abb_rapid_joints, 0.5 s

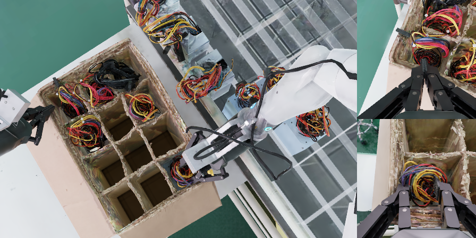R joints -45 54 13 75 14 -51 -46, 305 -113 257, -9 64 -76, 99 10 -3, 33. L joints -100 60 51 -36 82 72 -18, 571 113 293, 30 -60 -74, -89 -45 0, 0. Camera 233 -63 1305, 19 -9 -98, -42 -91 0
T_ROB_R: MoveAbsJ [-44.8,53.5,12.5,75.1,13.6,-51.1,-45.8], vmax, fine, tool0;
T_ROB_R: g_MoveTo 32.7;
T_ROB_L: MoveAbsJ [-100.0,59.7,50.6,-35.9,81.8,72.2,-17.6], vmax, fine, tool0;
T_ROB_L: g_MoveTo 0.0;

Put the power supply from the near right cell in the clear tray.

T_ROB_R: MoveAbsJ [-45.1,53.4,12.4,76.3,13.6,-49.9,-46.3], vmax, fine, tool0;
T_ROB_R: g_MoveTo 0.0;
T_ROB_L: MoveAbsJ [-100.2,59.9,50.8,-35.4,82.1,72.3,-17.6], vmax, fine, tool0;
T_ROB_L: g_MoveTo 0.1;
